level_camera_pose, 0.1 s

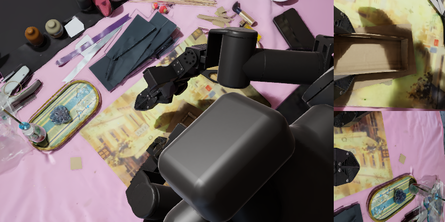R -75 1097 239, -61 71 -34, -49 0 87, 0. L 24 1188 125, 26 91 34, 79 0 -61, 69. Camera 1204, 0 98 20, 100 0 0
R481774310439571466451500587000 L506797281526591534579500439069

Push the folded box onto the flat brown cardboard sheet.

L506798281526591534580500440058
